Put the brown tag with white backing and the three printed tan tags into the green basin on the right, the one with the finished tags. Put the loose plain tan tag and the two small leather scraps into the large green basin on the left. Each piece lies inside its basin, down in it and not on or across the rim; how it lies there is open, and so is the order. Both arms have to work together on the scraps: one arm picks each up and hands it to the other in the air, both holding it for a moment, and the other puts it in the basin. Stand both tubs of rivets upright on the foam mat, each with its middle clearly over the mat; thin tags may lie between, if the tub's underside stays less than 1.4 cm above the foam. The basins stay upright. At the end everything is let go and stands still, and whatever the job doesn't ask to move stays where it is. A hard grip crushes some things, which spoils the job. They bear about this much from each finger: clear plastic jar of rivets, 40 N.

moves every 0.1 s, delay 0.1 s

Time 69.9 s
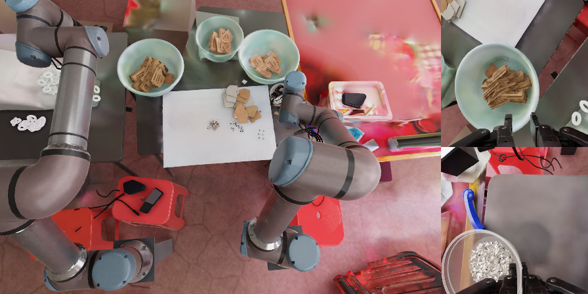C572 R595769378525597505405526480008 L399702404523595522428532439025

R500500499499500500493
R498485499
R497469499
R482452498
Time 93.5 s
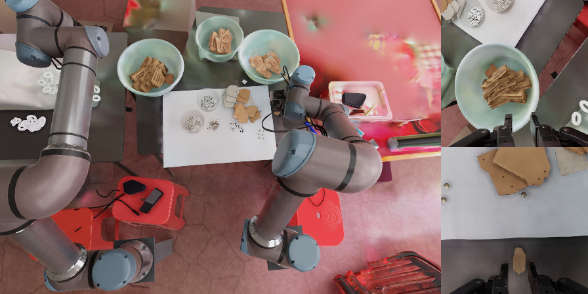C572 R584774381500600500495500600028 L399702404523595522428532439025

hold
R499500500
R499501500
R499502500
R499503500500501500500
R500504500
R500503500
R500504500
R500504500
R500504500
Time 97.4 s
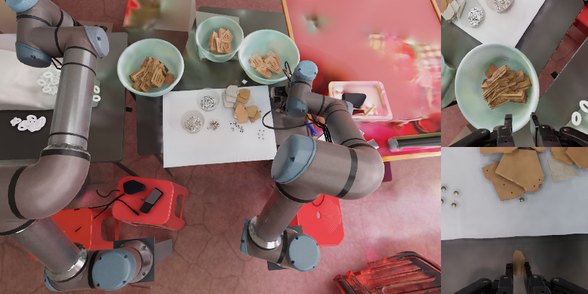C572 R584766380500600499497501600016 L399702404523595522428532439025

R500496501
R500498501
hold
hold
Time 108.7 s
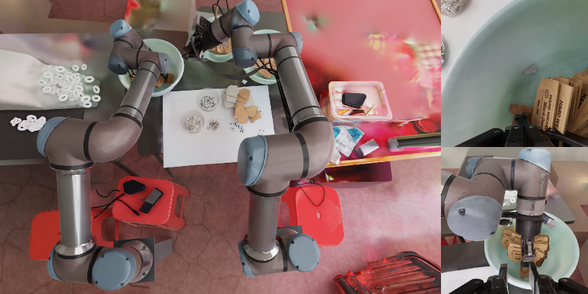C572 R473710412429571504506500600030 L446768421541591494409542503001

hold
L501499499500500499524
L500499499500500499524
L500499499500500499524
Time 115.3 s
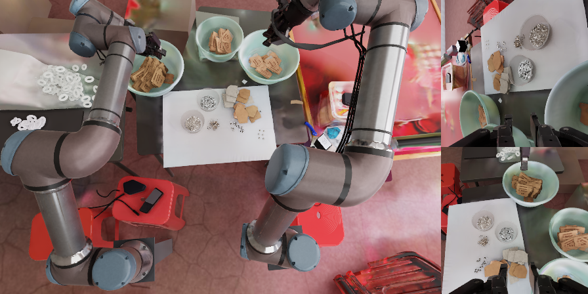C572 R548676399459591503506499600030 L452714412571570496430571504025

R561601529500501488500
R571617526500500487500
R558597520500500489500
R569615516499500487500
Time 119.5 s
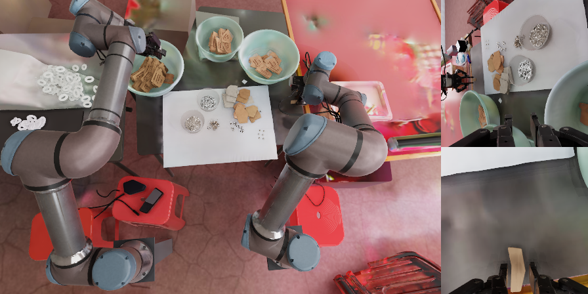C572 R606774397500600500508500600030 L452714412571570496430571504025

R501505499
R501505499
R501504499
R501503500
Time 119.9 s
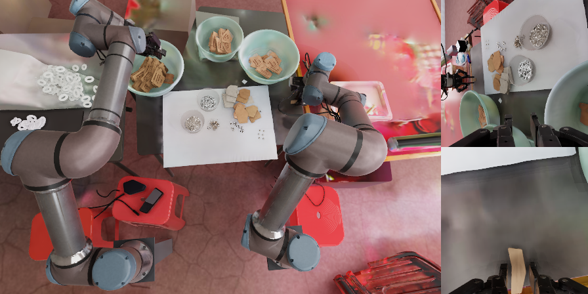C572 R606775397500600500509500600030 L452714412571570496430571504025

R501502500
hold
hold
hold
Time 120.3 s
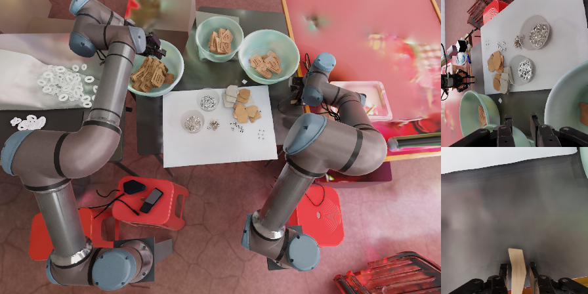C572 R606776397500600500509500600030 L452714412571570496430571504025

hold
R500501500
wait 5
R500500499
R500499499
R500499499500500500486
R500499499500500500486
R500499499499500500486
R500499500
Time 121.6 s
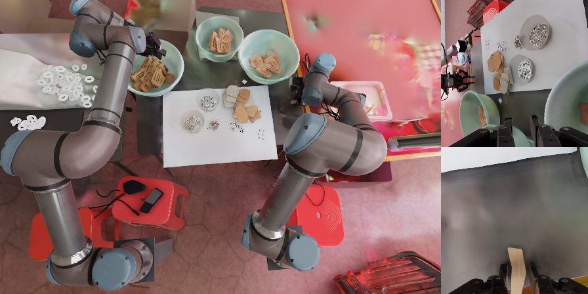C572 R606776397500600500509500600023 L452714412571570496430571504025

R500500500500500500500
R500500500500500500504
hold
R500499500
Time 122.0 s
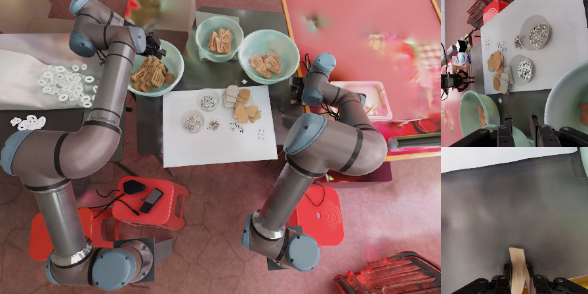C572 R606776397500600500509500600021 L452714412571570496430571504025

hold
R498483500500500500489
R496467500500500500485
R480452502500500503485
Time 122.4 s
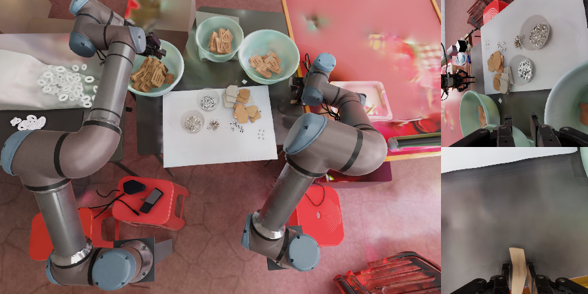C572 R606775396500600500509500600025 L452714412571570496430571504025

R464440505501500506485
R446439507501499509493
R434440508501499512500
R445454507501499509500
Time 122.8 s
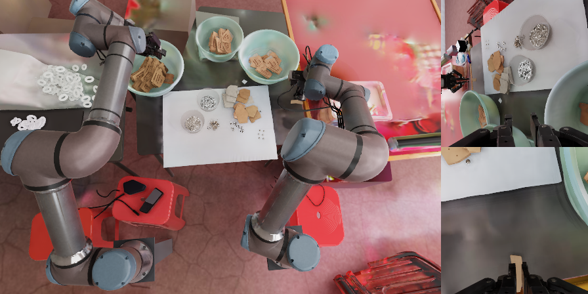C572 R597761397494600500509500600010 L452714412571570496430571504025

R442457507501500510500
R440458507501500510500
R446462507501500509500
R452467506501500508500
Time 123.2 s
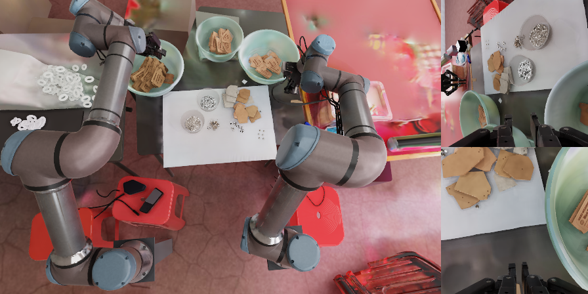C572 R583752399486599501509500600010 L452714412571570496430571504025

R467476504501499506500
R479484503501499504500
R489490502
R494494501
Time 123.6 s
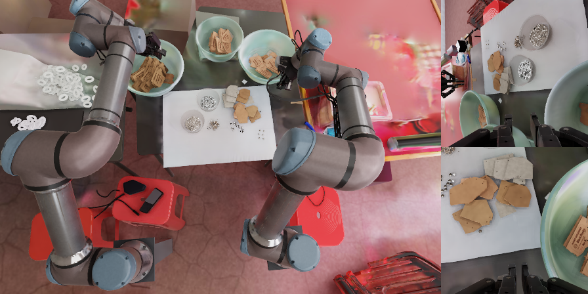C572 R575747400481598501508500600010 L452714412571570496430571504025

R497496501
R499497501
R500498500
hold
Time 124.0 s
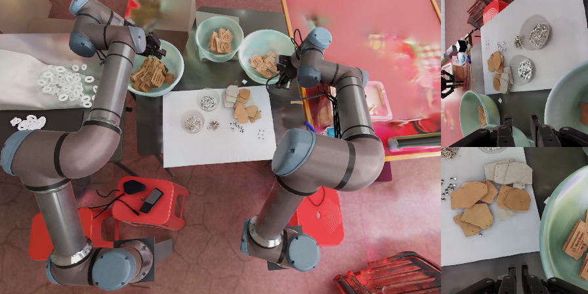C572 R575746400480598502508500600010 L452714412571570496430571504025

hold
hold
hold
hold
R501501500500501500518
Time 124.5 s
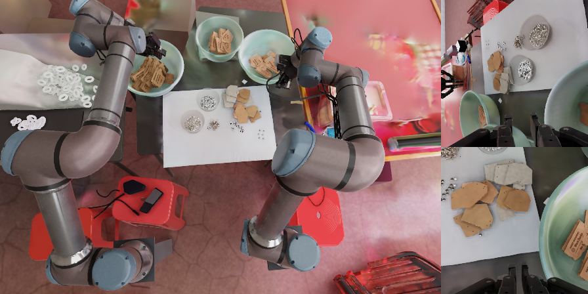C572 R575745400481598502508500600010 L452714412571570496430571504025

R500501500500501500518
R500501500500501500518
R500501500500500500518
R500500500500500500509
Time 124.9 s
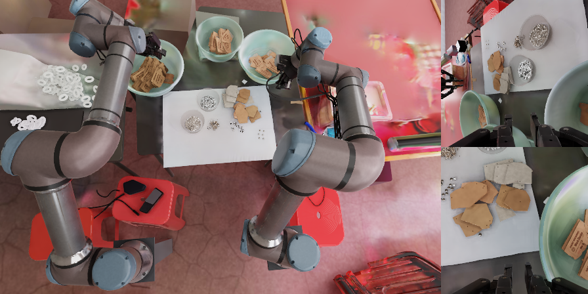C572 R575745400481598502508500600028 L452714412571570496430571504025

hold
hold
R520518500500500496500
R564556497499500489500
R606592490498499482500
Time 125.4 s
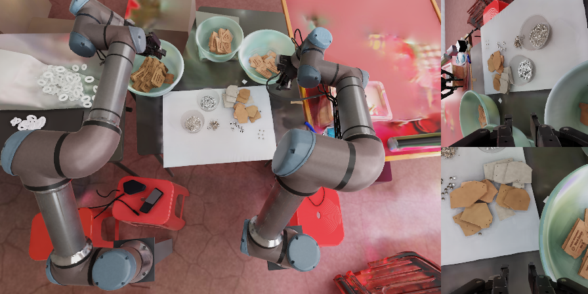C572 R577747400482598502508499600027 L452714412571570496430571504025

R597585489498499483500
R593581485498499484500
R562555487498500489500
R539535491499500493500
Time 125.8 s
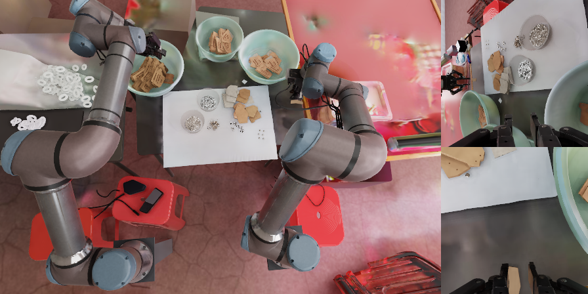C572 R601768398496600501508500600027 L452714412571570496430571504025

R522520494499500496500
R510510497
R505505498
R502503499
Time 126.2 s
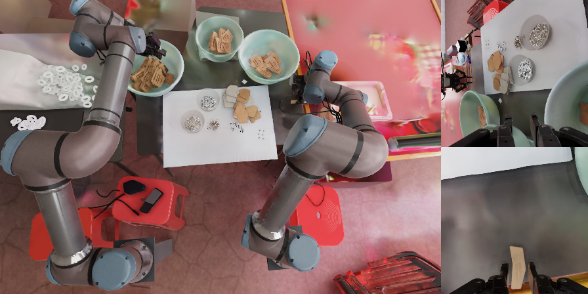C572 R606772397500600500508500600027 L452714412571570496430571504025

R501502499
hold
hold
hold
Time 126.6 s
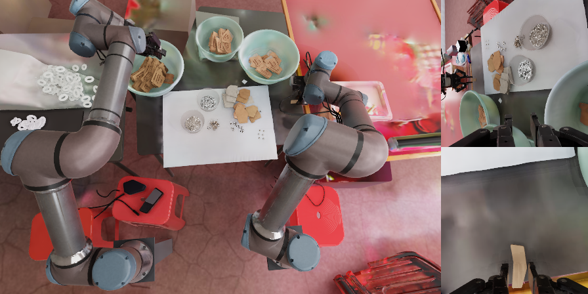C572 R606773396500600500507500600027 L452714412571570496430571504025

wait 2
R499500501
R499501501
R499502501500499500500
R499503501
R500504501
R500504501500498500500
R500503501
R500503500
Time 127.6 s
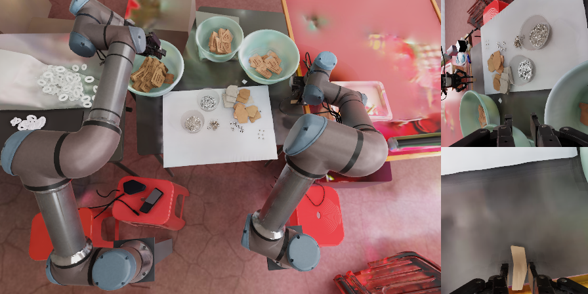C572 R606774396500600500506500600027 L452714412571570496430571504025

R500503501
R500504501
R500504500500499500500
R500504500
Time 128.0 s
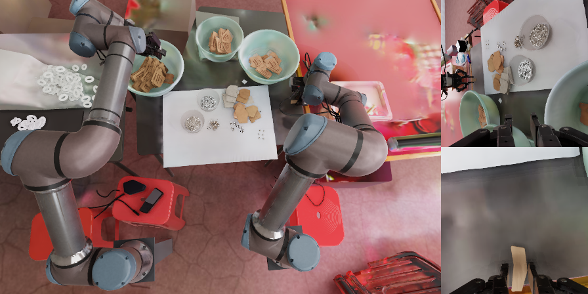C572 R606775396500600499506501600027 L452714412571570496430571504025

R500504500500498500500
R500504500
R500503500
hold
